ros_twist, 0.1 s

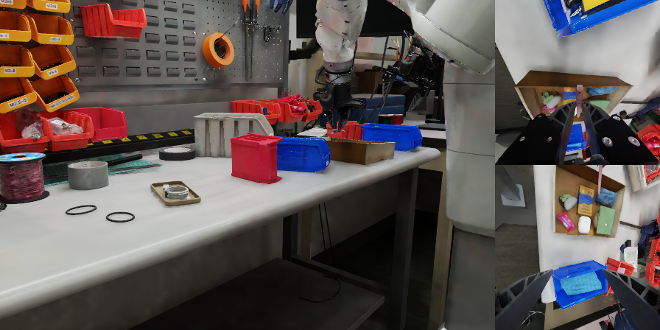R 336 -499 161, 34 0 -94, 94 -2 34, 82. L 429 -277 97, 17 -40 -90, 98 4 17, 8. Camera -127 840 239, 61 -76 -20, -78 -63 0

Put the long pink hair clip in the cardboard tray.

right_twist: {linear: {x: 0.000, y: 0.000, z: 0.000}, angular: {x: 0.00, y: 0.00, z: 0.00}}
right_gripper: {position: 0.083}
left_twist: {linear: {x: -0.006, y: -0.089, z: -0.046}, angular: {x: -0.12, y: -0.05, z: -0.29}}
left_gripper: {position: 0.000}
